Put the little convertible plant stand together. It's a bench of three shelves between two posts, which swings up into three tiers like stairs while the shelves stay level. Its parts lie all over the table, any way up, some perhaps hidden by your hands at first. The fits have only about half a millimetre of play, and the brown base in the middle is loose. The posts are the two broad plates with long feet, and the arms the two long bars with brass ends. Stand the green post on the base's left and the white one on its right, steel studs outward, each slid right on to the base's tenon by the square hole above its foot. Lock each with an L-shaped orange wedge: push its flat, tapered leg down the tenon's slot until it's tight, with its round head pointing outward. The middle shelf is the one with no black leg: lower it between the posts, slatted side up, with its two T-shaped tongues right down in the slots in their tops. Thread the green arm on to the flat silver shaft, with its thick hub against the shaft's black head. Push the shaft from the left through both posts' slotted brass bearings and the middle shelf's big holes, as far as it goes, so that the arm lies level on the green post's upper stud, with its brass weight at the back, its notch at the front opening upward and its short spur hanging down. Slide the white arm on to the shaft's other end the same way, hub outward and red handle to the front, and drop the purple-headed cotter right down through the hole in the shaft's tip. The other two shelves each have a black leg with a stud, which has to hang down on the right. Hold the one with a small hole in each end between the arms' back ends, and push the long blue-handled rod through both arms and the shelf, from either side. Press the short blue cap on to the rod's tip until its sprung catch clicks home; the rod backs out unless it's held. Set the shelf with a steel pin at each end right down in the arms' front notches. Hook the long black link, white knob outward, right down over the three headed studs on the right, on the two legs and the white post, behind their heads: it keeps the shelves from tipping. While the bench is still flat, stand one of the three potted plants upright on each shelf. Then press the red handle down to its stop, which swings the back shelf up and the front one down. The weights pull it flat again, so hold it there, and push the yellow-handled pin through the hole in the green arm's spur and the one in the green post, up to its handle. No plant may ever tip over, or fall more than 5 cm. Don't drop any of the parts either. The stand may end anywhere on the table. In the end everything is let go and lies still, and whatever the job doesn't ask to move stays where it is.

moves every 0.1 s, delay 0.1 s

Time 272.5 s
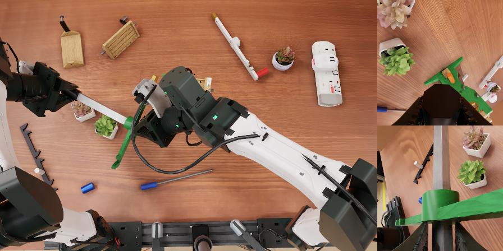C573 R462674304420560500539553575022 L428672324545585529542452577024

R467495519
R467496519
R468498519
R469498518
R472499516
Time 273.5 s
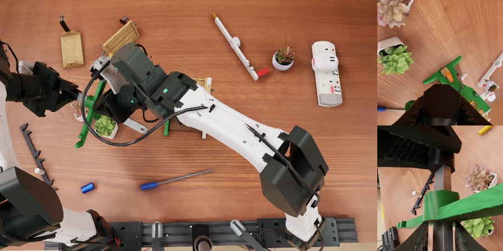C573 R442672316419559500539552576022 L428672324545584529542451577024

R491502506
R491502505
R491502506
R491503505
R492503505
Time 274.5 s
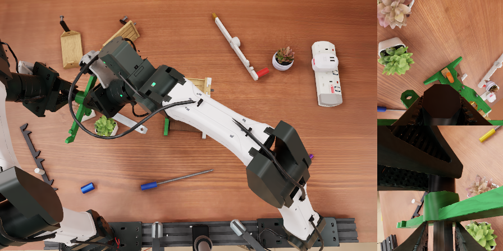C573 R437672318419559501539552576022 L428672324545584529542452577024

R498503502
R498504501
R499503501
R499503501
R499503501
R499502501
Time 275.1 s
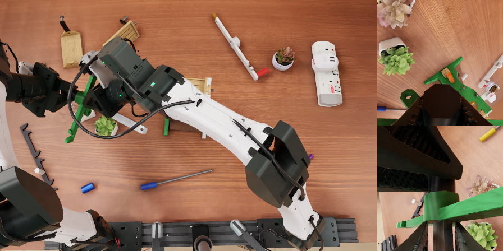C573 R437672318419559500539553575022 L428673324545585528542452577024

hold
hold
hold
R500501501500500500516
R500500501500500500516
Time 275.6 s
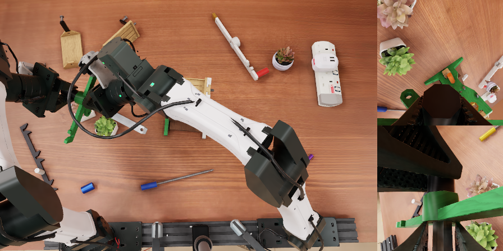C573 R437673318420560501540552575030 L428673324545585528542452577024

R500499500500500501508 L502499501
R500496499 L502499501
R500496499 L502499500
R501496499 L502499500
R503484500502500503500
R506473500503500505500 L501500500
R516467501504500505500
R525461501504500505500
R538458497505500505500
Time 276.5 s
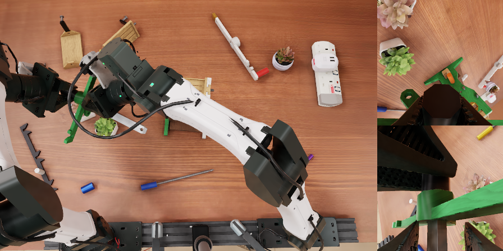C573 R438672318419559501540552575037 L429673324547584529541451577024

R548462495506500503500 L497501500
R550471495506500502500 L496501500499500503490
R550481493507500501500 L496501500499500503490
R551490491508501500500 L496501500499500503490
R551493491509501499500 L495501500500500503490
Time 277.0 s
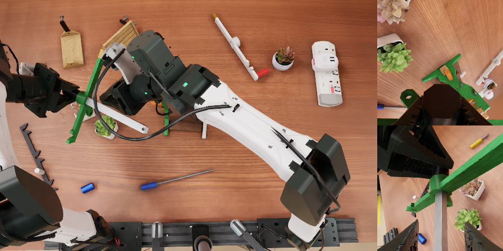C573 R454662317418556508541549577037 L429673323547583528540451577024

R551494491509501499500 L496501501
R552496492510501499500 L497500501
R552498491511502499500 L498499500
R551500489511501499500 L498497502498498501490
R551500488510501499500 L497496504497497501490
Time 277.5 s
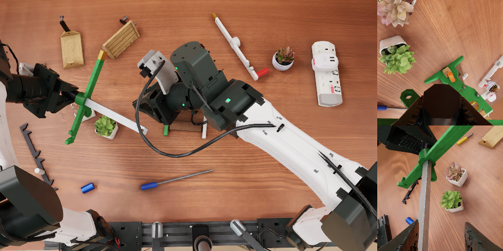C573 R472662314418555516543540581037 L428673323546585527541453578024

R550501488510500499500 L496494507496496502490
R549502488510500499500 L494496510494494503490
R548503487510500499500 L493499512491491503490
R548503486510499499500 L492503513490489503490
R547503485510499499500 L491507513489488504490
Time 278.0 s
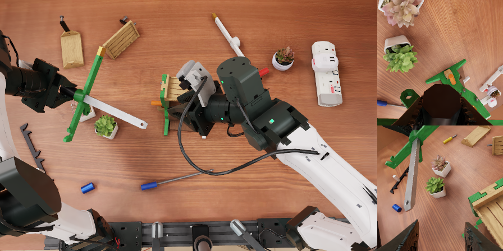C573 R491662312419553526547531583037 L427673325542588521538462584024

R547504485509499499500 L491509512488488504490
R546507483508499498500 L491510511488488504490
R546508483508498498500 L491511512488488504490
R545509482509497498500 L491512512488487505490
R544508481509497498500 L491512512488488505490
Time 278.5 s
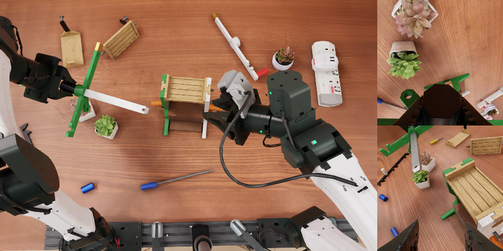C573 R511661309421550536551520584037 L424678329537592511528478594024

R542508480509496499500 L494513511488487505490
R540507479510496499500 L497513511488487505490
R536507479509495499500 L499512510488488505490
R534505479510495500500 L505510509490489505490
R531504480510494500500 L507509507492490505490
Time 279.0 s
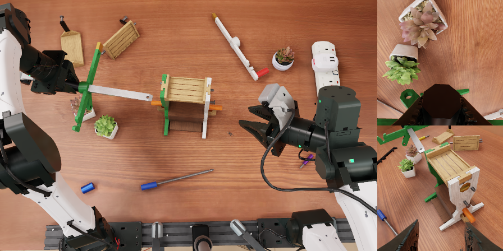C573 R529662306424548544555512583037 L425684332532595499517495599024

R521504482509494500500 L507505505495492504490
R515498485511493501500 L502502505497494503490
R513495487511494501500 L498500504499495502490
R513493488511495501500 L496500504500497502490
R509491490511495501500 L497500504
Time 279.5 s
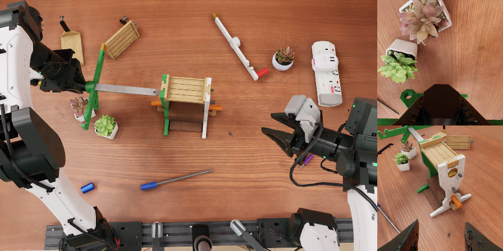C573 R539663302424546547555506583037 L427686333530595496511500599024

R507489493510496501500 L497500504
R506489494509496501500 L497499504
R505490494508497501500 L498499503
R501494494506497501500 L498500502
R498498493504497501500
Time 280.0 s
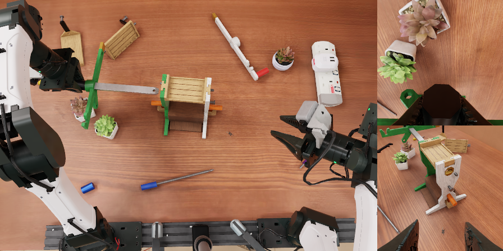C573 R543662301424543548553500584037 L427685333529596497510500600024

R496501493501498502500
R496501493500498502500
R496501493499499503500
R497501494
R498501494
R498501494
R497501494
R497501494
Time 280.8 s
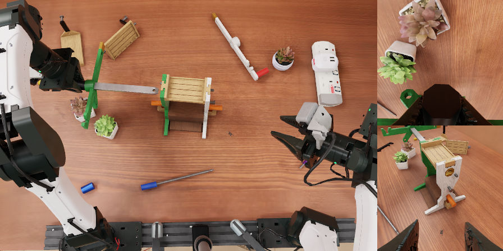C573 R542662301423542548553499585037 L427685334529596497510501600024

R497502494
R499502496
hold
hold
hold
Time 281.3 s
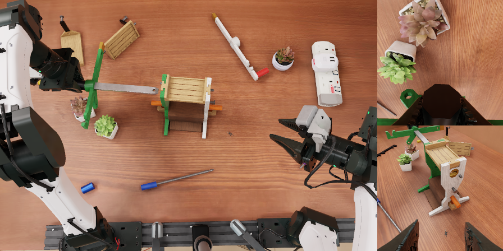C573 R542662299422541547552501585037 L427685334529596497510501600024

hold
L503500500
L506500501
L508500501500501499490
L511499500
L511499499
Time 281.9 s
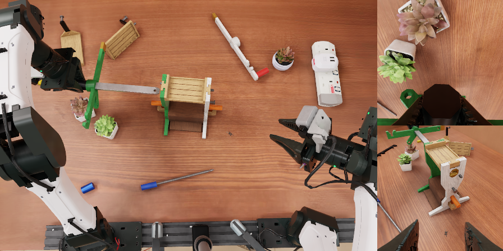C573 R542662299422541547552501585038 L428686334529596496511501599024

L511500499
L511500498
L512499496
L512499495
L513499494
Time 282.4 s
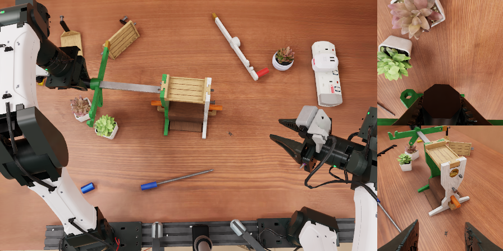C573 R542662299422541547552501585038 L431686335528596497511500599024

L514499493
L514499492
L516499492
L519499492
L518499493
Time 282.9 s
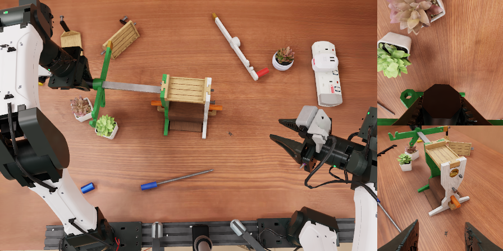C573 R542662299422541547552501585038 L434686335529596496512500599024

L516499492
L512497492
L511497492
L512497492
L512497492
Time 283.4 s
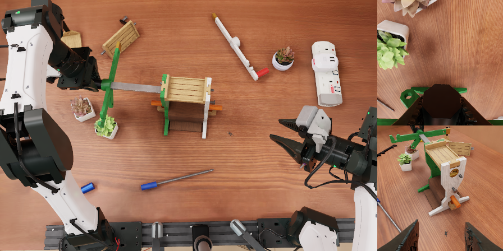C573 R542662299422541547552501585038 L438686334530595496512500599024

L511497492
L511497492
L511497492
L510497493
L511497492
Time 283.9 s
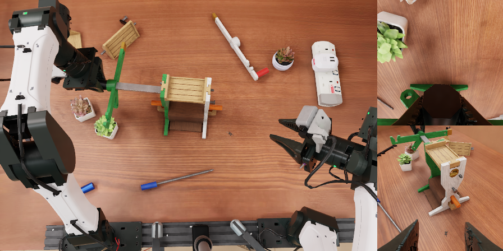C573 R542662299422541547552501585038 L441686334530595496513500599024

L511497492
L510497492
L511497493
L511497492
L511497493
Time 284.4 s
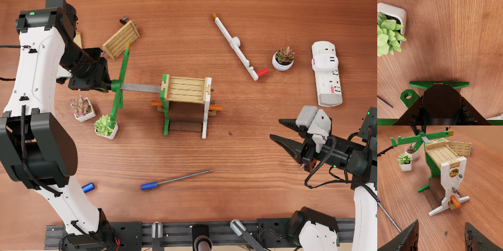C573 R542662299422541547552501585038 L445686334530595496513501599024

L511497492
L511498492
L510498492
L511498493
L511498493
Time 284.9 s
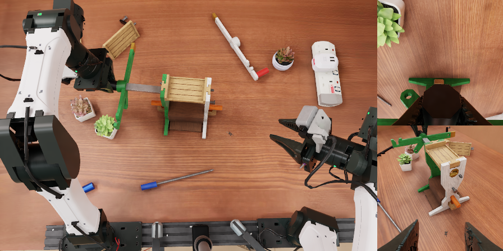C573 R542662299422541547552501585038 L447686333530595496513500599024

L511498493
L511498492
L511498492500497500490
L510498493
L511498493
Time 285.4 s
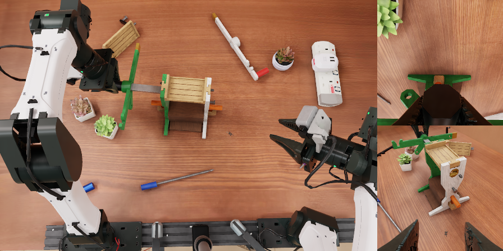C573 R542662299422541547552501585038 L451686333530595496513500599024

L511498493
L511498493
L508498493
L505498494
L504498494
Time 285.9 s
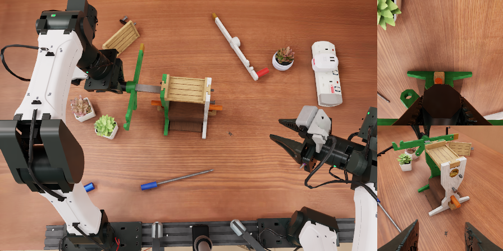C573 R542662299422541547552501585038 L453686333530595496512501599024

L504498494
L504498494
L504498494
L503498495
L501499496
L500499497
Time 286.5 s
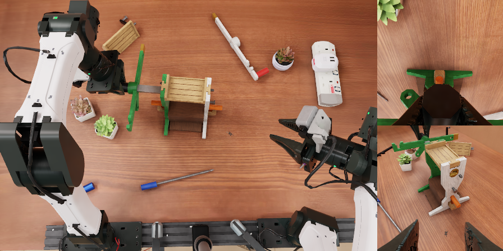C573 R542662299422541547552501585038 L454686332530595497510501600024

L500499498
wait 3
L501499499
L504499500
L505499500
L504499500
L502499500
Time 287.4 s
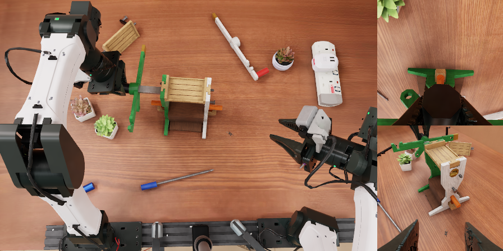C573 R542662299422541547552501585038 L455686331530595497510500599024

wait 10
L503499500
L506500499
L506500499
L507500498501499500490
L507500498
L507500498
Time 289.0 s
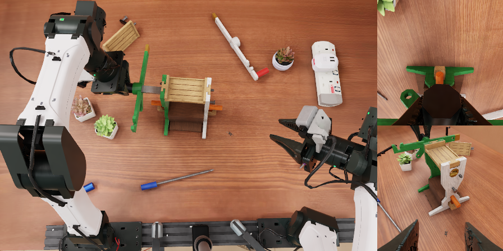C573 R542662299422541547552501585038 L457685331529596498511499599024

L508501498500499499490
L509501498
L508501497501500498490
L509501497
L510501497
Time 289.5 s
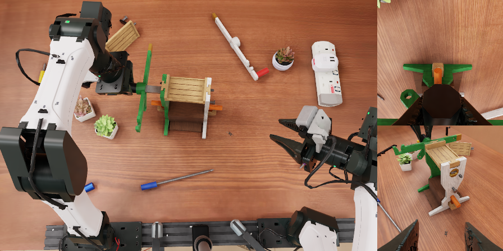C573 R542662299422541547552501585038 L459685331528596500510497599024

L510501497
L510501497500500498490
L510501497
L510501497
L510501497500500498490
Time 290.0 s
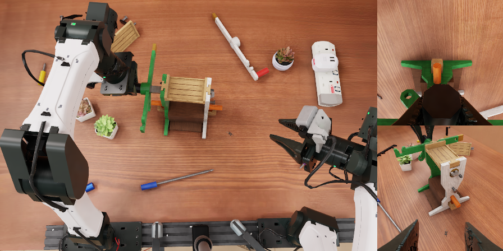C573 R542662299422541547552501585038 L462685331528596501510496599024

L510501497
L509501497
L510501497
L510501497
L511501497
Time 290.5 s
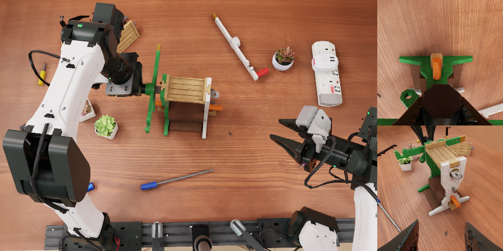C573 R542662299422541547552501585038 L465685331528596502510495599024

L511501497
L511501497
L510501497497500498490
L508501497497500498490
L506501499
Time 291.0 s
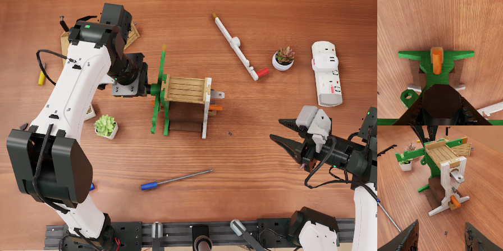C573 R542662299422541547552501585038 L468685330528596502510495599024

L505501500
L504501500
L504501500
L504501500
L504501500
L504501501
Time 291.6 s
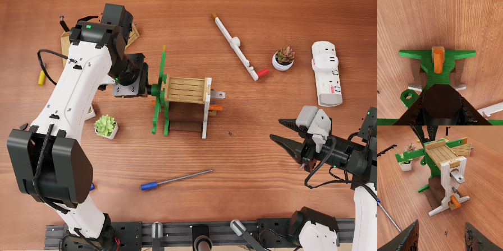C573 R542662299422541547552501585038 L468685330528596501509496599024

L504500501
L504500501
L503500501
L503500501
L503500501
L502500501
L502500501
L502500500
L502500500
L502500500
L502500500
L502500500
L502500499
L502500499
L502500499
hold
hold
L501500499
L500499499501500499490
L499499499
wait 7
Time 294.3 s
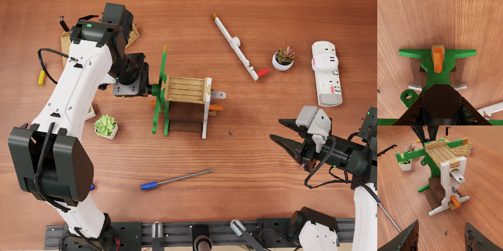C573 R542662299422541547552501585038 L469685330529596501510496599024

hold
hold
hold
hold
hold
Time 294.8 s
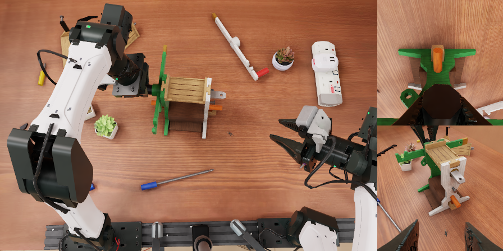C573 R542662299422541547552501585038 L469685330530595501510496599024

hold
L502500499
L504499499499501500490
L504499499
L504499501
L504499501
L504499501
L504499501
L504499501
L504499501
L503499501
L502499501
L500499500
L499499500501500499490
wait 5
L501500500
L503500500499501499490
L503500499
L503499501
L503499501
L503499501
L503499501
L503499501
L503499501
L502499501
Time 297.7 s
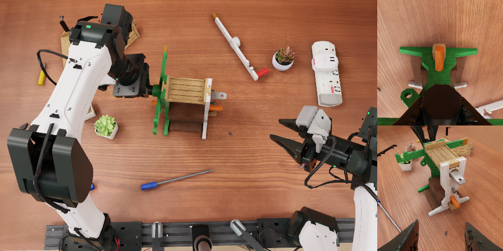C573 R542662299422541547552501585038 L469685330531595500510497599024

hold
hold
hold
hold
R499503507498500497500
R498506513495501495500
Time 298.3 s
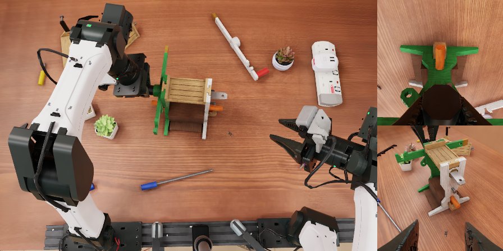C573 R542663300422542547552500585038 L470685330531595499511497599024

R499511525491504493500
R499513535488508491500
R500511535488509491500
R501511537487511491500
R502510540489512490500
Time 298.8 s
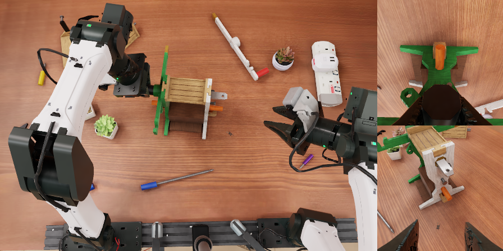C573 R541670311429555543556507583038 L470685330531595499511497599024

R501510541490512490500
R501512542490512490500
R501512544490512489500
R501511543491511489500
R501511543492511489500
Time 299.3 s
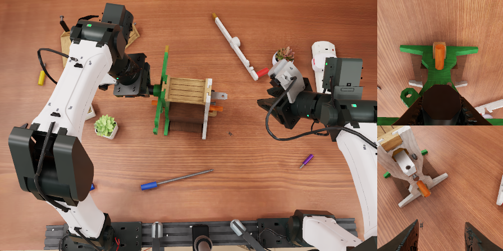C573 R541678325442571539566513574038 L470685330531595499511497599023

R500511544492511489500
R499511542493510489500
R499512542492510489500
R499513542492510488500
R498512542493510489500
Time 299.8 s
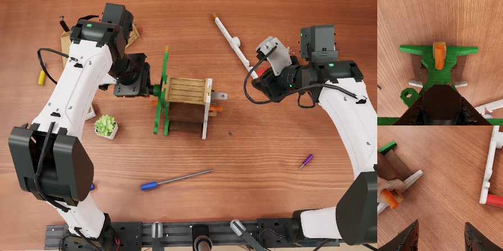C573 R540687342458585532576514564038 L470685330531595499511497599024

R498514542492510488500
R498514542492510488500
R498512538495508490500
R498513537495508490500
R497514538493508489500
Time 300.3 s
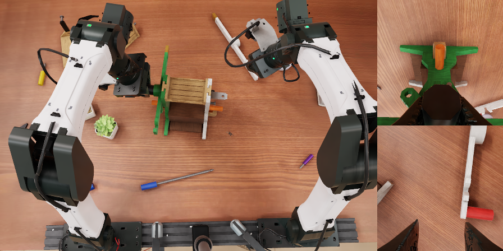C573 R541694354471593524583512555038 L470685330531595499511497599024

R496510531496506491500
R495515527498505492500
R495515523498504493500
R494517525499504494500
R494518520498503495500
